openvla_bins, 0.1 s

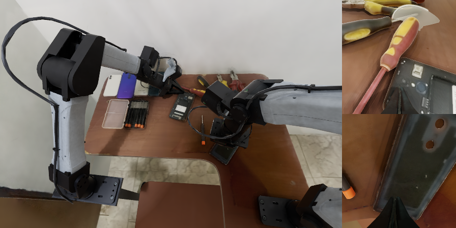R 171 94 514, 5 49 87, 94 27 -20, 2. L 44 -98 663, 89 34 31, -7 77 -63, 0. Camera 542, -6 -51 -86

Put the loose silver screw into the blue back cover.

128 128 130 128 128 128 0 128 128 128 128 128 128 0
